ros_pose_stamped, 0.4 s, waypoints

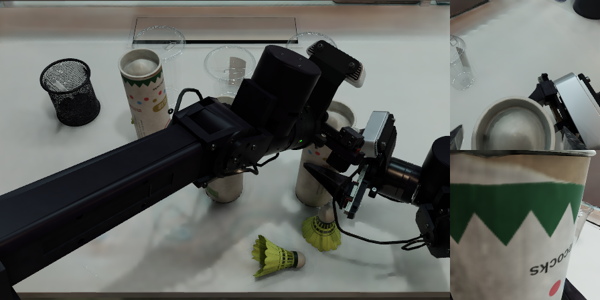R 425 -129 116, 46 89 -4, 89 -46 1, 64. L 417 -127 208, 59 -61 -54, -72 -70 1, 81. Camera -4 9 702, 59 1 -81, 1 -100 -1
right_pose: {position: {x: 0.4246, y: -0.1292, z: 0.1160}, orientation: {x: -0.613, y: -0.380, z: -0.594, w: 0.357}}
right_gripper: {position: 0.0642}
left_pose: {position: {x: 0.4169, y: -0.1268, z: 0.2078}, orientation: {x: 0.809, y: -0.339, z: 0.442, w: 0.189}}
left_gripper: {position: 0.0814}

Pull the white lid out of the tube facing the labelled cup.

right_pose: {position: {x: 0.4246, y: -0.1292, z: 0.1160}, orientation: {x: -0.613, y: -0.381, z: -0.593, w: 0.358}}
right_gripper: {position: 0.0233}
left_pose: {position: {x: 0.4229, y: -0.1332, z: 0.2063}, orientation: {x: 0.804, y: -0.338, z: 0.448, w: 0.195}}
left_gripper: {position: 0.0816}
